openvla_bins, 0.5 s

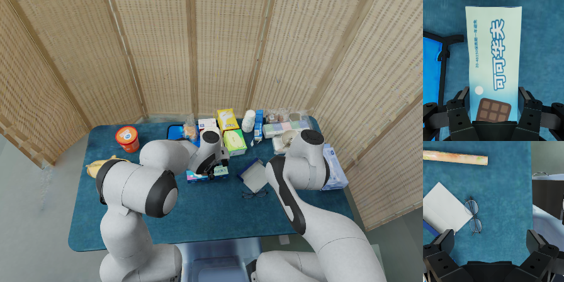R 293 169 1006, -3 56 83, -4 83 -56, 85. L -11 159 1249, -3 54 84, 18 83 -52, 53. Camera 1225, 3 -54 -84

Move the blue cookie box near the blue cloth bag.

128 128 128 128 128 128 255 128 131 142 127 130 131 159
